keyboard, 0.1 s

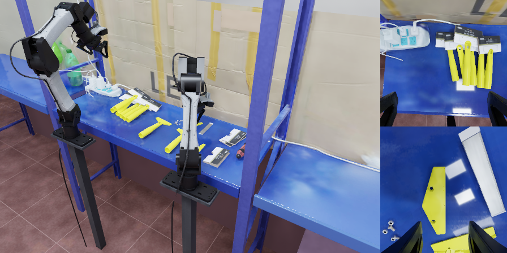R 19 705 1175, 3 100 1, 52 -1 -85, 49. L -433 442 1337, 24 88 42, 87 0 -49, 97. Camera 749, 0 54 84, 100 0 0

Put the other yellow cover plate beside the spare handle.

R> f1
